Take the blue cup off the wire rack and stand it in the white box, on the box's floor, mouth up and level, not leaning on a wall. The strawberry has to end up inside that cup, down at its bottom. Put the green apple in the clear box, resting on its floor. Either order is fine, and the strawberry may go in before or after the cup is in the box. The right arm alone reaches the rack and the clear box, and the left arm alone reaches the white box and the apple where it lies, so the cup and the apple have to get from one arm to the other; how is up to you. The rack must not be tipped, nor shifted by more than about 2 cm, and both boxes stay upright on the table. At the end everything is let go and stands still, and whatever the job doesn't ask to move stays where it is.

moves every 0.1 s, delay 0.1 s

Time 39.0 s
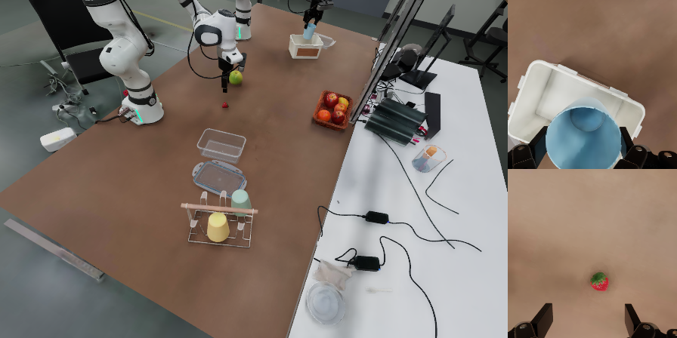C554 R477691520498600501494501400079e388551497 L609672679498600497415497448077e511552726

R486504492 L502498523503502498490
R487503493 L502498523503502498490
R487503493 L502498523503502498490
R488502494 L501498521503503498490
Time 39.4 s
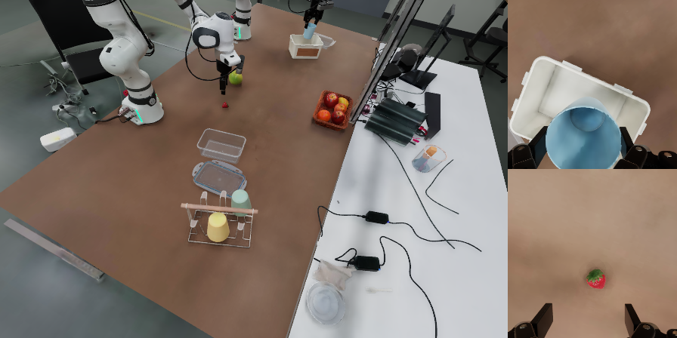C554 R475693518498600501494501400079e388551497 L610672681498600497415497448077e511552726

R490500495 L500497519503503498490
R492498496 L500497517503503498490
R493497496 L499497516503502498490
R493496496 L499497516503502498490
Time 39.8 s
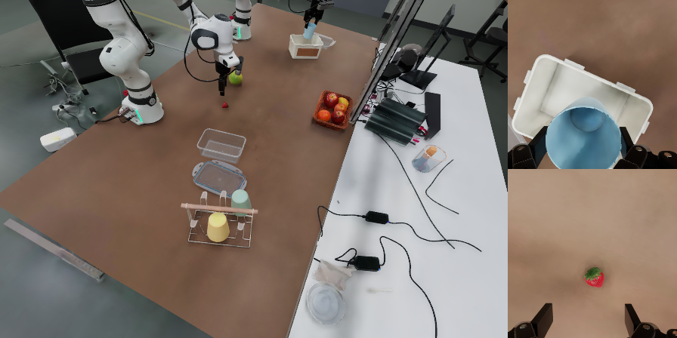C554 R475694518499600501494501400079e387551497 L611672682498600497415497448077e511552727

R494497496 L499497516503502498490
R496497497 L499497514503502498490
R498498498 L498496510
L498496505
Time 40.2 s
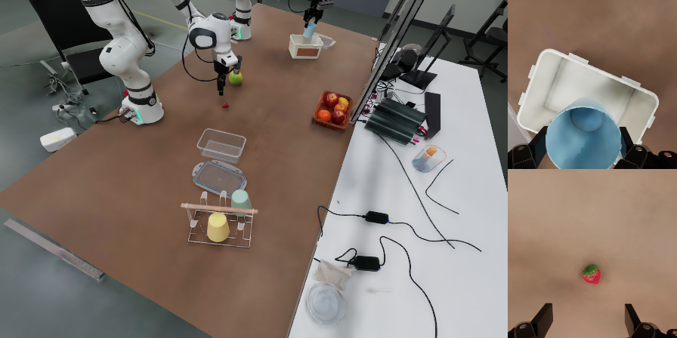C554 R473693517500600499495499400079e385551498 L611672685500600500414500449077e510552727

L498498502
R501501502
R501501502
R501501502 L501502499
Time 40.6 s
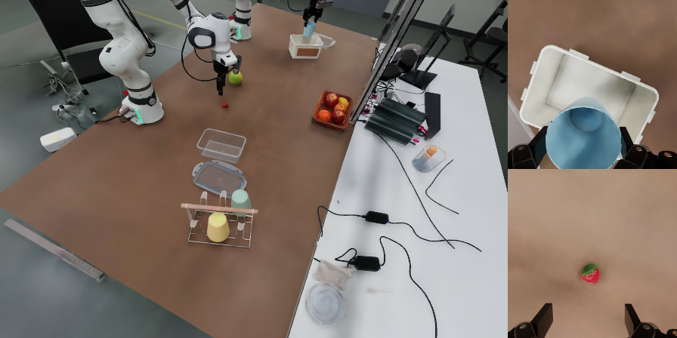C554 R473692517500600499494499400079e384551498 L610671686500600500413500450077e509551728

R501501502 L502501499
R501501502 L502501499
R501501502 L502501499
R501501501 L502501499
R501501501 L502501499
R501501501 L502501499
R501501501 L502501499
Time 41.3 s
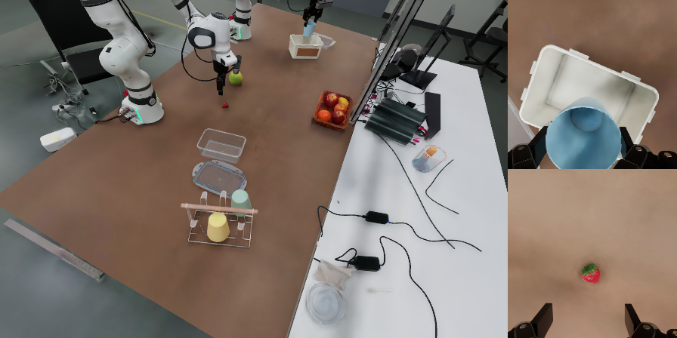C554 R473692517500600499494499400079e384551498 L610671686500600500413500450077e509551728

R501501501 L502501499
R501501501 L502501499
R501501501 L502501499
R501501501 L502501499
L502501499
L502501499
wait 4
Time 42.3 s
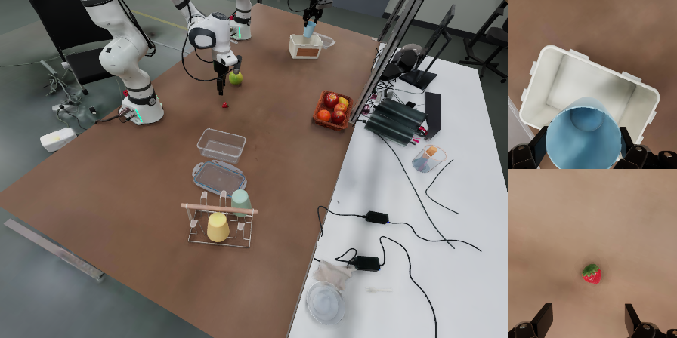C554 R473693517500600500494500400079e384551498 L610671686500600500413500450077e509551728

hold
hold
hold
hold
R503507499500500500474 L499510499
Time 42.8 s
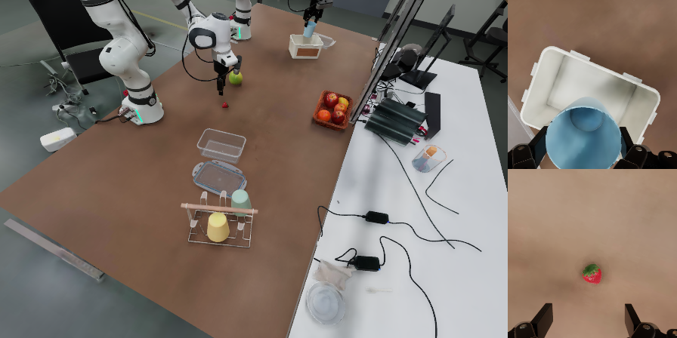C554 R473693517500600500494500400079e385551498 L611671686500600500413500450077e510552727

R507515499500500500474 L500521499
R511525499500500500476 L501535499
R514534499500499500492 L500546499
R514534500 L498546500
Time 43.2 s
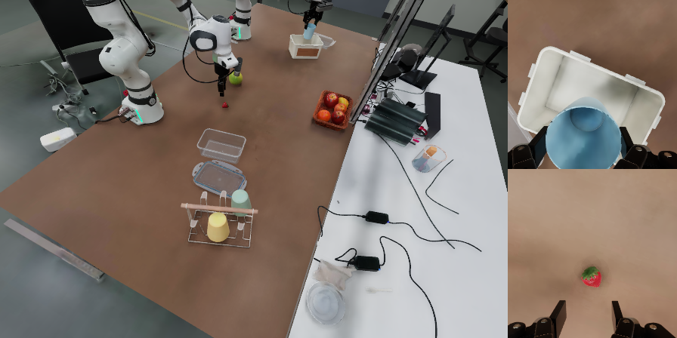C554 R475697516500600501495501400053e391551496 L612678685500600500413500450077e514553726

R510535502 L496546500
R508532503 L496541500
R505528503 L495536501
R504521502 L495527501
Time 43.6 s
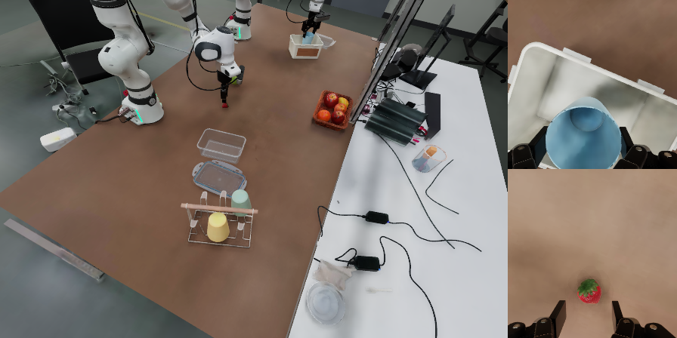C554 R477707517498600501495501400054e403554493 L612691685500600501413500450077e521555722

R503517502 L495522501
R503513502 L495518501
R502511502 L494515501
R502510502 L494513501
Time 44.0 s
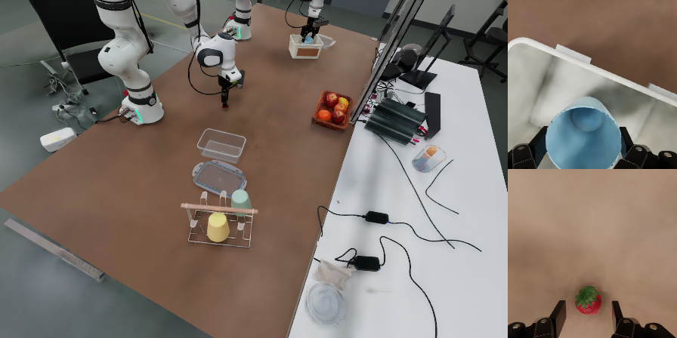C554 R477711516498600501495501400054e409556491 L612697685500600501413500450077e525557720

R501508503 L494510501
R501508504 L494510501
R501508504 L494510501
R501509505 L493510501
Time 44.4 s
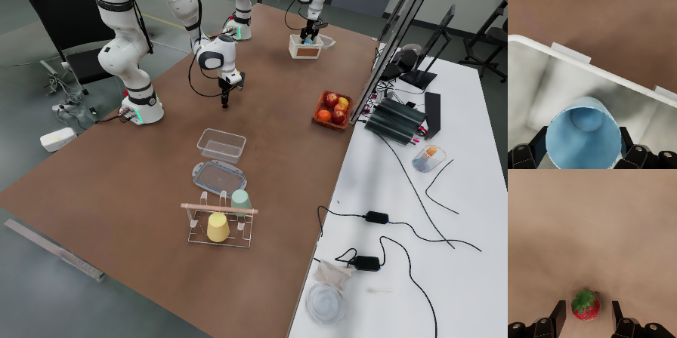C554 R477713516498600501495501400054e411557490 L612700685500600501413500450077e527558719

R500509505 L493510501
R500507506 L493508501
R500504506 L494505501
R500502506 L494502501
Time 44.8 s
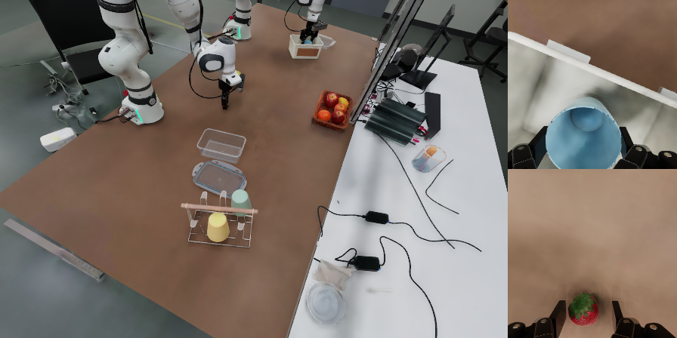C554 R477715516498600501494501400054e413558489 L612703686500600501413500450077e529559719

R501501506 L494501500
R500501506 L494500500
R500501505 L494500500
R499501505 L494500501
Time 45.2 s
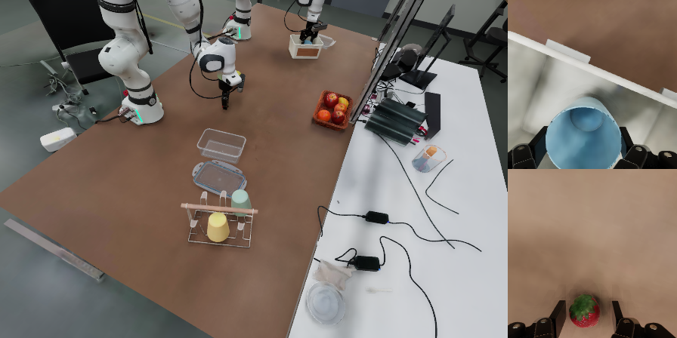C554 R478715516499600501495501400054e414558489 L612703686500600501413501450077e529559719

R499500503 L494499500
L495498500
L495498500
L495498500
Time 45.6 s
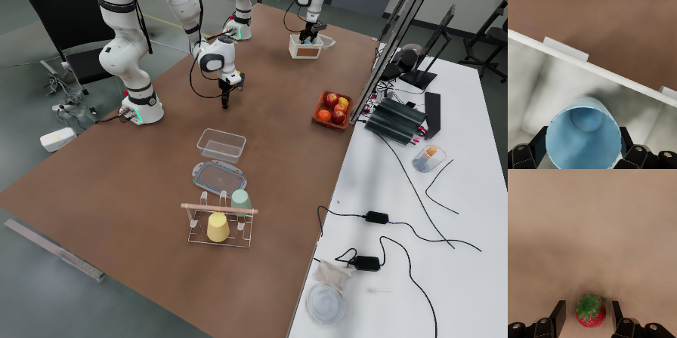C554 R478716517499600500495500400054e414558490 L612703686501600501413501450077e528558719

L496498500
L497498500
L499498500
hold
